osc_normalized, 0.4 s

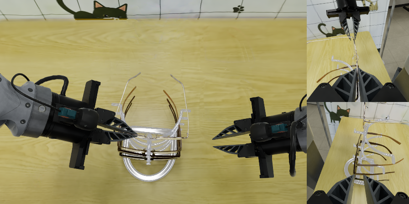R 223 -136 246, 2 77 -64, 100 4 8, 13. L 225 31 305, -5 -81 -59, -99 13 -10, 2. Camera 99 -10 849, 32 0 -95, 0 -100 0

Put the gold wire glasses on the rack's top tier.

[0.000, 0.000, 0.000, 0.000, 0.000, 0.000, 0.72, -0.004, 0.011, -0.057, -0.002, -0.003, 0.000, 1.00]
